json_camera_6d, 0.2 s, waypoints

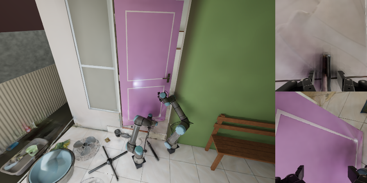R 333 91 1896, 1 15 99, 24 96 -15, 88. L 220 689 2330, -2 87 49, -26 47 -84, 50. Camera 1932, 2 -87 -50
{"right": {"position": [0.333, 0.091, 1.896], "rotation": [0.970, -0.240, 0.025, 0.241, 0.959, -0.148], "gripper": 0.088}, "left": {"position": [0.220, 0.689, 2.330], "rotation": [0.966, 0.147, -0.212, -0.257, 0.472, -0.843], "gripper": 0.050}}

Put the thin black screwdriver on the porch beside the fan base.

{"right": {"position": [0.333, 0.091, 1.896], "rotation": [0.971, -0.238, 0.025, 0.239, 0.960, -0.144], "gripper": 0.088}, "left": {"position": [0.221, 0.688, 2.330], "rotation": [0.964, 0.150, -0.218, -0.263, 0.471, -0.842], "gripper": 0.010}}
